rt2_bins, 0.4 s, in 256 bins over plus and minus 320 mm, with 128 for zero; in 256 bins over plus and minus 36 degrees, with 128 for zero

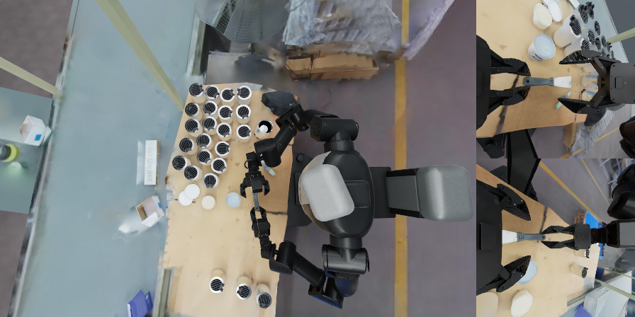R 281 27 210, -8 67 -73, 99 11 0, 92. L 270 91 164, 8 -67 -74, -99 -12 0, 25. Camera 370 -29 1425, 0 -12 -99, -100 2 0

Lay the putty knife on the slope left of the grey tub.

0 128 128 128 128 128 128 0 127 136 128 128 128 128 238
